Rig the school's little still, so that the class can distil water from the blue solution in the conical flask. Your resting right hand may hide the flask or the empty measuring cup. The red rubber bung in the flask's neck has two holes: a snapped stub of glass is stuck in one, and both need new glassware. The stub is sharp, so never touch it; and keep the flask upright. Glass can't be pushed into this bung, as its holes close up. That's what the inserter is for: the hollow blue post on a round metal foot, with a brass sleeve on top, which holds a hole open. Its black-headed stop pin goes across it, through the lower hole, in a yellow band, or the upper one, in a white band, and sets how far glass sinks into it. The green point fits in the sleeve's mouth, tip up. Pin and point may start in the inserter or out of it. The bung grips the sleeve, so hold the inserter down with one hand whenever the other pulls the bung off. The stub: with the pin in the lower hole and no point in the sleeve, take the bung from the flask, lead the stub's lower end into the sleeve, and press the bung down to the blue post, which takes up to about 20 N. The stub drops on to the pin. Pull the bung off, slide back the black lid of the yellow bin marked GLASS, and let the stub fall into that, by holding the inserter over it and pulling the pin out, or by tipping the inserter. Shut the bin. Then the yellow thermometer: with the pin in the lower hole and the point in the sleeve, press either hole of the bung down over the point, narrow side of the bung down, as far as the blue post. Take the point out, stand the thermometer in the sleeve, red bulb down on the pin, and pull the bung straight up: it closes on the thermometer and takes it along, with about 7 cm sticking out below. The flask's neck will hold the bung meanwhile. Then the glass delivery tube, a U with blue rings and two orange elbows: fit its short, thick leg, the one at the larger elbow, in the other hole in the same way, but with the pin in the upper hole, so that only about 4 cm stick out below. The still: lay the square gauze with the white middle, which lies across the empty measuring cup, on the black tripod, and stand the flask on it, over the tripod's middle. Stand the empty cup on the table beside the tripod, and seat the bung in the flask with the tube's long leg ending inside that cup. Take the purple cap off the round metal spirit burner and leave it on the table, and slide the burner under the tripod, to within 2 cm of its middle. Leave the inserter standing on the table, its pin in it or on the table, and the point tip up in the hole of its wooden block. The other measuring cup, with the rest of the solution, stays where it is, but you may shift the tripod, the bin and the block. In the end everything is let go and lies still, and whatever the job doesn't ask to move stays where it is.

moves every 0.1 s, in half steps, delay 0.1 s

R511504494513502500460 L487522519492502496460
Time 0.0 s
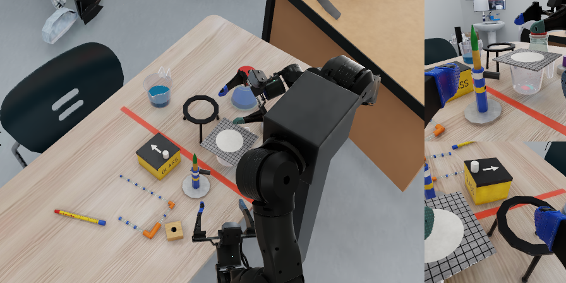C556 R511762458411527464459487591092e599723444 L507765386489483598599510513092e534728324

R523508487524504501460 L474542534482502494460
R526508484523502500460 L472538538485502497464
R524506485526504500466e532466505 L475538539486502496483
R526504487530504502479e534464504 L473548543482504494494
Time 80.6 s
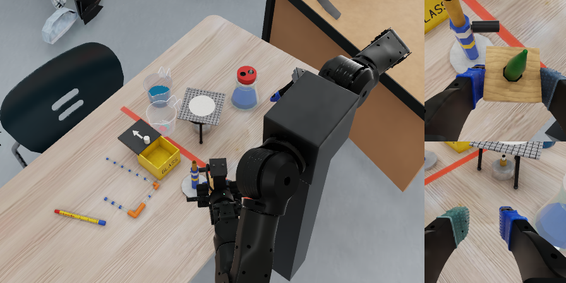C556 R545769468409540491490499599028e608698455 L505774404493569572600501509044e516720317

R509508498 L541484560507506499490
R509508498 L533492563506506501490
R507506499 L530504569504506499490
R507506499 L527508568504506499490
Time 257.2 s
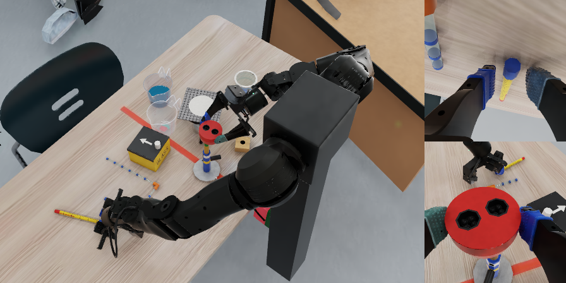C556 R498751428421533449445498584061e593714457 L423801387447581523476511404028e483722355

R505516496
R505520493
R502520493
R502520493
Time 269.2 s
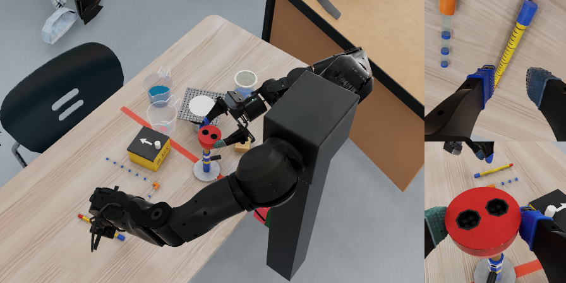C556 R498754427419530449446499584061e591716457 L431790380479596516477511403029e479713347

R514538501504500489490
R514536501504500489490
R514538501502500490490
R514534501504500492490
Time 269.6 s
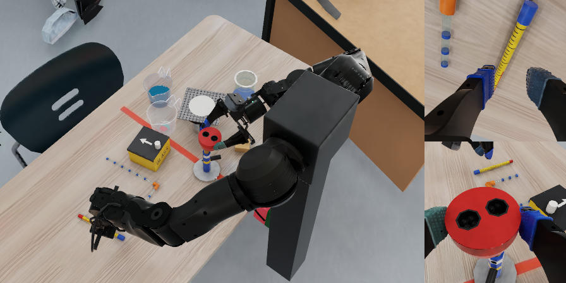C556 R498757427419531450447499585061e591717457 L431790380479596516477511403029e479713347

R514534501504500492490
R513536500502500490490
R513536500504500489490
R514534501504498489490
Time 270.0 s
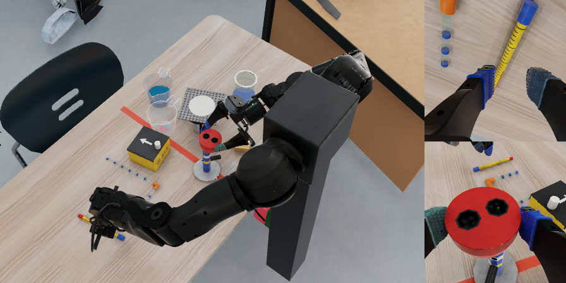C556 R498760427420533450447500585061e590718456 L431790380479596516477511403029e479713347

R513530500502498493490
R510526500502498493490
R510526500
R510528500
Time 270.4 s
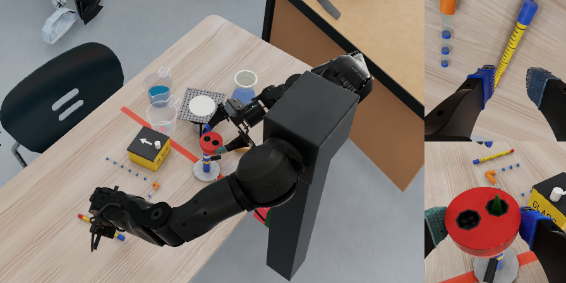C556 R499763428420534450447500585061e590718456 L431790380479596516477511403029e479713347

R512526498
R512528498
R512532498502500493490
R514532499502500493490
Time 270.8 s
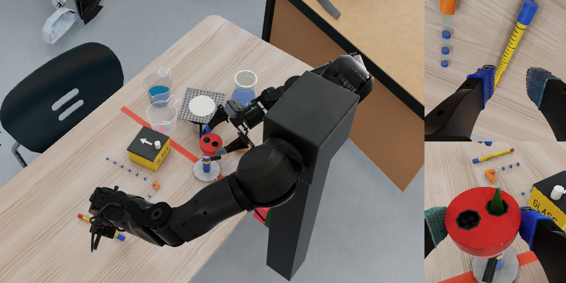C556 R498765427420532450447500585061e589719455 L431790380479596516477511403029e479713347

R514536499504498492490
R516538500504498489490
R517538499504498489490
R514532499502498493490
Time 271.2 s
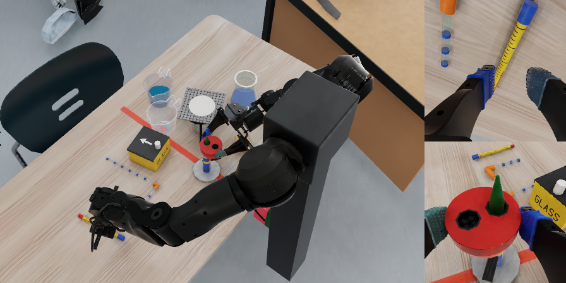C556 R499768428420534450447499585061e588721455 L431790380479596516477511403029e479713347

R513532497502498493490
R513530497502500493490
R514530499502500493490
R514534499501498492490
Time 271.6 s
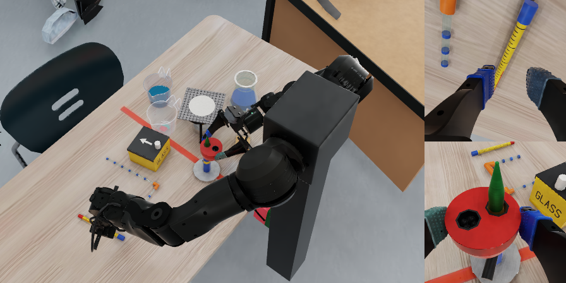C556 R499770427420533451447499585061e588721454 L431790380479596516477511403029e479713347

R514532499502498490490
R516528497504498492490
R516528497505496491490
R517528499504498489490
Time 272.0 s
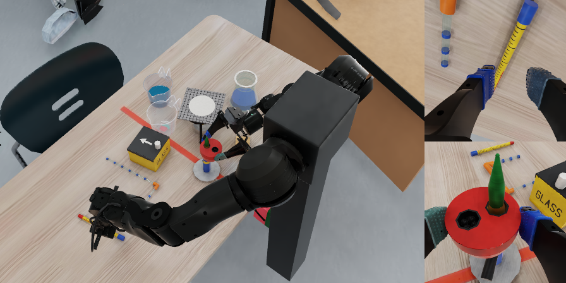C556 R498771427419532450447499585061e587722454 L431790380479596516477511403029e479713347

R517526499504498489490
R517526499504498489490
R517526499504498489490
R516526497504498489490
R516526497502498490490
R510516497501498494515
R503504497500500500515
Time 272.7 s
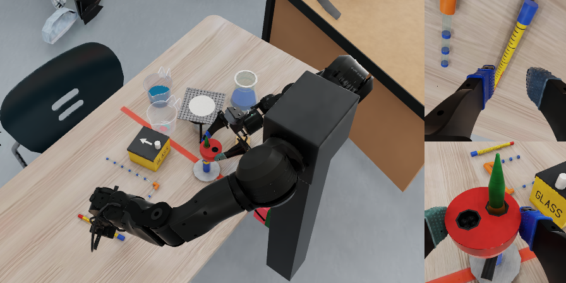C556 R499771427419532450447500585063e587722454 L431790380479596516477511403029e479713347

R503504497502500499512
hold
R498480501
R498464504
